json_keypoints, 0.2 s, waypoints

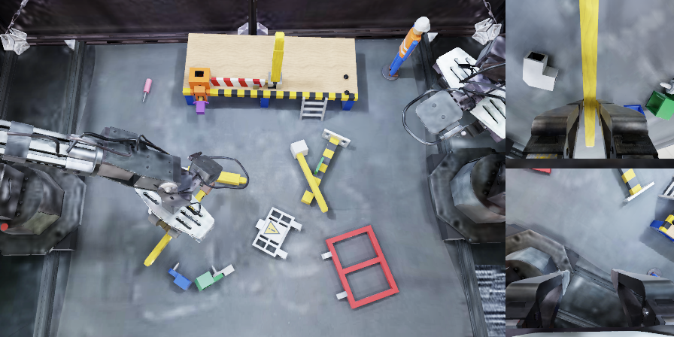R 93 -326 211, 1 1 -100, 88 47 1, 47. L -63 171 61, -20 14 -97, -61 -79 1, 11. Camera -177 20 787, 31 -1 -95, -3 -100 0
{"right": {"points": [92.1, -326.8, 331.4, 63.2, -342.0, 211.1, 122.6, -310.2, 211.7]}, "left": {"points": [-39.0, 154.1, 177.7, -72.9, 159.1, 61.7, -54.0, 183.5, 61.3]}}

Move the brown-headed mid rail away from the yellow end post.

{"right": {"points": [91.6, -325.8, 330.8, 63.6, -341.8, 210.4, 122.9, -309.3, 211.3]}, "left": {"points": [-60.9, 174.8, 177.1, -88.7, 188.4, 60.8, -73.7, 201.6, 60.4]}}
